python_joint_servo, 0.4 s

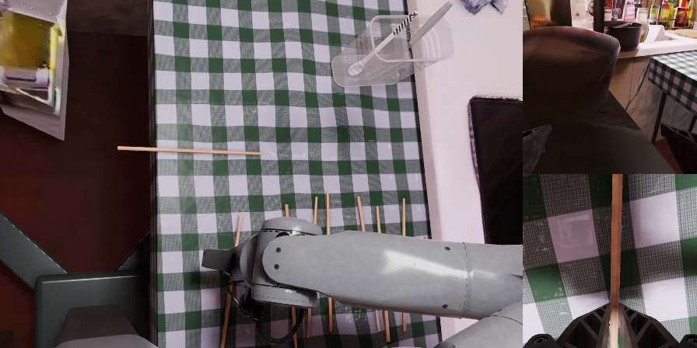R joints -29 -16 -32 -135 -54 1 59, 129 -217 21, 0 0 -100, 20 98 0, 5. L joints 160 -58 -134 -107 -48 -12 -45, 244 398 178, 88 -37 -30, -38 -92 3, 83. Camera 150 14 857, 14 -32 -94, -6 -95 31
right.servo_j([-0.503, -0.281, -0.560, -2.351, -0.939, 0.014, 1.022])
right.gripper.move(0.005)
left.servo_j([2.785, -1.005, -2.334, -1.875, -0.837, -0.218, -0.781])
left.gripper.move(0.083)

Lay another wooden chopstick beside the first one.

right.servo_j([-0.459, -0.219, -0.538, -2.430, -0.913, -0.020, 1.073])
right.gripper.move(0.000)
